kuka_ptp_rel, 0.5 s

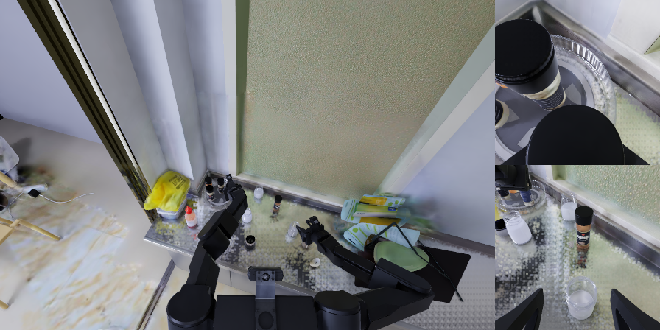R joints -35 63 68 -114 -63 -20 10, 433 -226 175, 78 45 -44, 50 -87 -1, 57. L joints 57 3 -53 28 58 48 -23, 693 138 76, 66 29 -69, 41 -91 1, 37. Camera -110 68 1275, 64 -2 -77, 0 -100 3

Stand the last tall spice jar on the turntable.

R: GRIP(58.5)
L: PTP_REL {A1 -0.56, A2 -0.75, A3 -0.61, A4 2.70, A5 -0.47, A6 2.17, A7 -1.21}
L: GRIP(51.0)
